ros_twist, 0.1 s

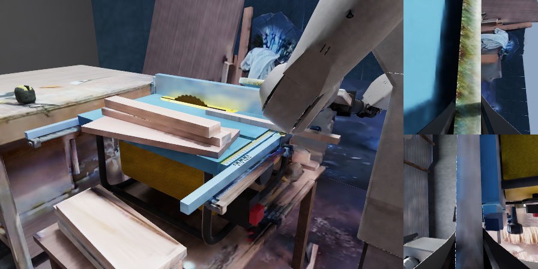R 342 -397 318, 48 82 32, -4 38 -92, 26. L 414 -261 372, 66 -66 -36, 7 -42 90, 26. Camera -21 783 617, 61 -70 -37, -75 -66 0

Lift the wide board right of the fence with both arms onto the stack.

right_twist: {linear: {x: 0.004, y: -0.003, z: 0.040}, angular: {x: -0.21, y: -0.06, z: 0.01}}
right_gripper: {position: 0.000}
left_twist: {linear: {x: 0.003, y: 0.003, z: 0.028}, angular: {x: -0.12, y: -0.02, z: 0.00}}
left_gripper: {position: 0.000}
